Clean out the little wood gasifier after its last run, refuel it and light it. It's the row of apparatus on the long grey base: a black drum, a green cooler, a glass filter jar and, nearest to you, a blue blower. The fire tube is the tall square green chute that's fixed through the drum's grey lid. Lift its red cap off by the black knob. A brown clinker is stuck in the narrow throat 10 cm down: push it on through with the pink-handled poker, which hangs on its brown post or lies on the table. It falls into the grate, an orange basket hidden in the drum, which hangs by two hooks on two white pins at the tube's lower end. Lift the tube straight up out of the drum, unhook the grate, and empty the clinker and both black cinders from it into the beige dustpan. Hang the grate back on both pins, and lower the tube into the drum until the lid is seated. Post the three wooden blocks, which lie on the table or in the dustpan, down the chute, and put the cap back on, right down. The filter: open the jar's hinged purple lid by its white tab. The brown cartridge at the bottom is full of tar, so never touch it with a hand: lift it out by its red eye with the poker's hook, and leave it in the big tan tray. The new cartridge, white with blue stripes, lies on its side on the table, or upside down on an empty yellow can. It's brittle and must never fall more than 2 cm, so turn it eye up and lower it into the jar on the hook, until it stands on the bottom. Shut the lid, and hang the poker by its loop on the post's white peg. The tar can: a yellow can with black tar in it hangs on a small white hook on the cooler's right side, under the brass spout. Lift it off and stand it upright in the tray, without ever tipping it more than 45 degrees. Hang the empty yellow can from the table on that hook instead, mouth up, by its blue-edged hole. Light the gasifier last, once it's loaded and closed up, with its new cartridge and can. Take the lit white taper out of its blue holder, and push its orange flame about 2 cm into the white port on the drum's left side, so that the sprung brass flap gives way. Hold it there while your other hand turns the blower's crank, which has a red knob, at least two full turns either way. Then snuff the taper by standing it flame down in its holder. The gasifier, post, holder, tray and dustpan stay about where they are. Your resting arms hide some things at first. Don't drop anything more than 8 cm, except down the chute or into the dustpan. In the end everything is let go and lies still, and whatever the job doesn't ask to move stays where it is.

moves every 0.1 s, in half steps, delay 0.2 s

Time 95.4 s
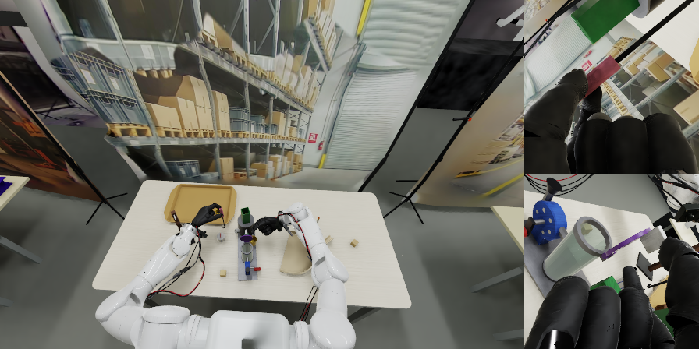C549 R498765388405482476522404484035e572726323 L457749406598499518482502598011e386729291

L503524490498506500500
L504520492498506500500
L504516494
L504514494500504500500
L504514494
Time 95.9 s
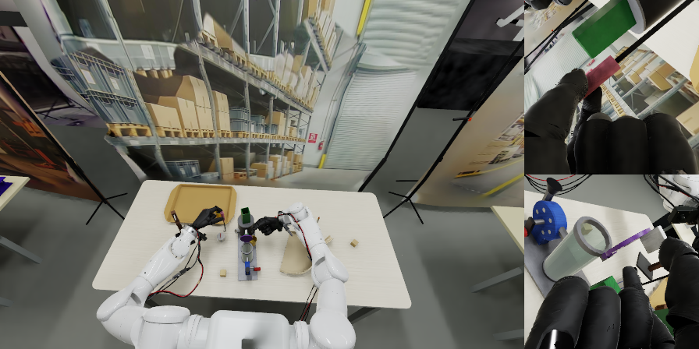C549 R498765388405482476522404484035e572726323 L458753403599499513488503599011e386730292

L504514494500504500500
L504508496
L500504500
hold
hold
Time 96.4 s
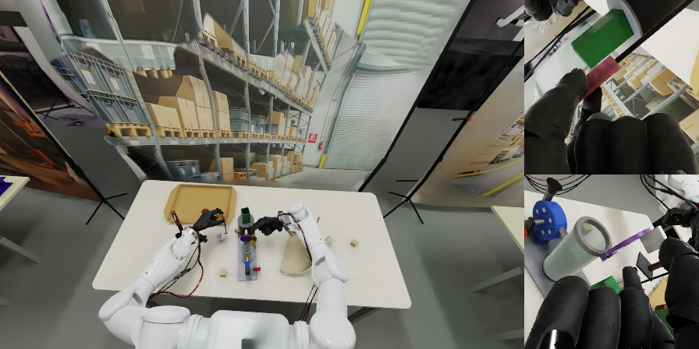C549 R498765388405482476522404484035e572726323 L459756402600499510490503599011e387731292

hold
L494512498
L486524495502502502500
L486530495
L488528497
L486516497
L480508497
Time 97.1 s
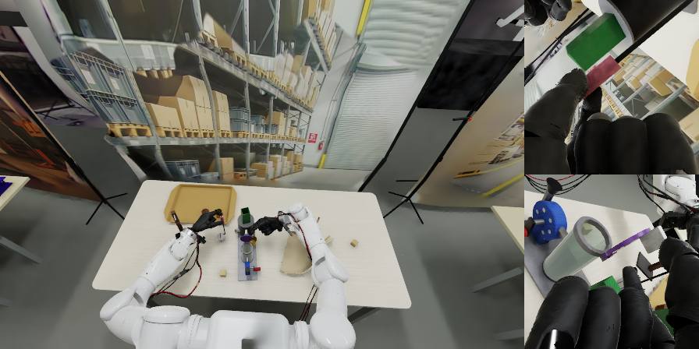C549 R498765388405482476522404484035e572726323 L457759401600500509491501600011e387731292

L476504497
L472502498
L480494499
L490488499
L496482498
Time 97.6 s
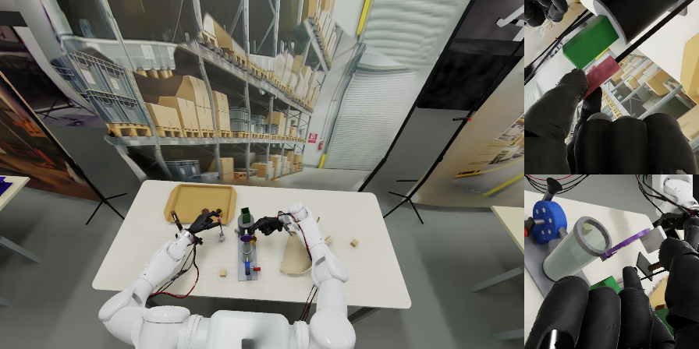C549 R498765388405482476522404484035e572726323 L453760401600500508492501600011e387731291

L496482498
L496478500
L496472498
L496482498
L498494498
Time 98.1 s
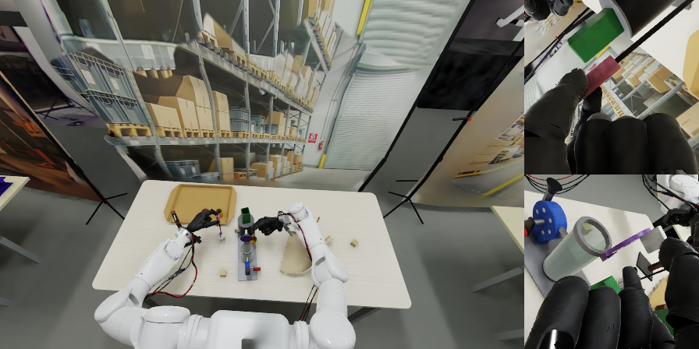C549 R498765388405482476522404484035e572726323 L453755401600500509491502600011e385729290

hold
hold
hold
hold
hold
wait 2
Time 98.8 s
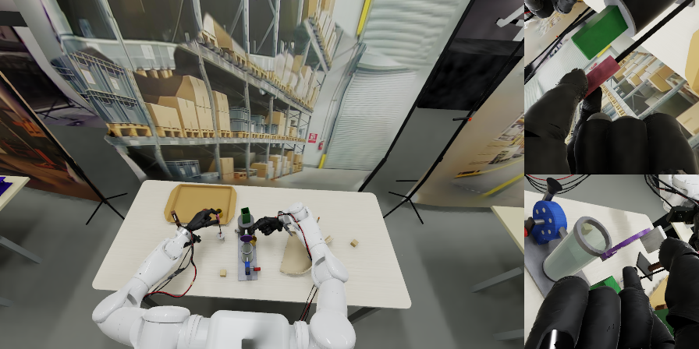C549 R498765388405482476522404484035e572726323 L452754400600500509491502600011e384727290

hold
L511478477500504500500
L521458453500508500500
L529446440500508500500
L531448438500508500500
L533448438500510498500
L531448438500508498500
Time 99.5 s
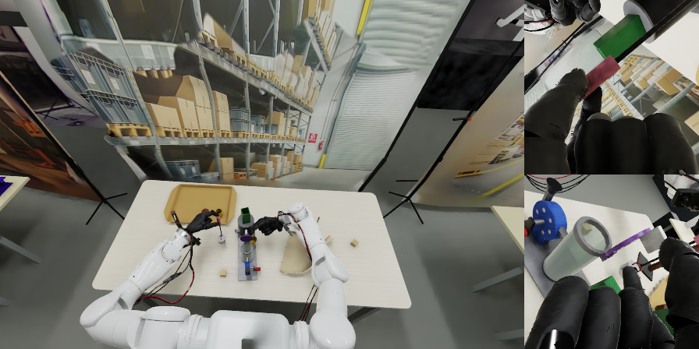C549 R498765388405482476522404484035e572726323 L456746392600500505495502600011e379720285

L531448438502508500500
L530448436500510500500
L531448440500510500500
L533450440500510500500
L541450446500510500500
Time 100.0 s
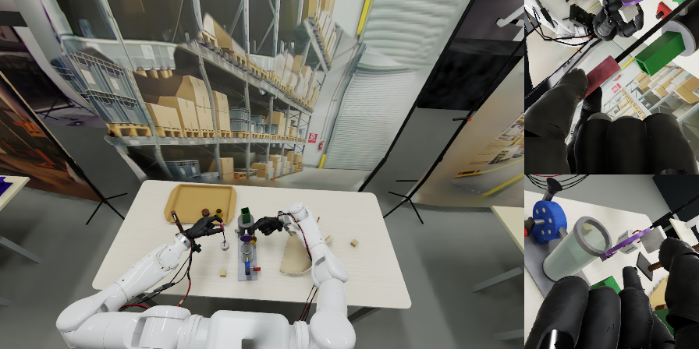C549 R498765388405482476522404484035e572726323 L463733377600499498502502600011e372707281

L547450451500512500500
L557452473502514500500
L564460490502516500500
L544466501502512498500
L539476514502510498500
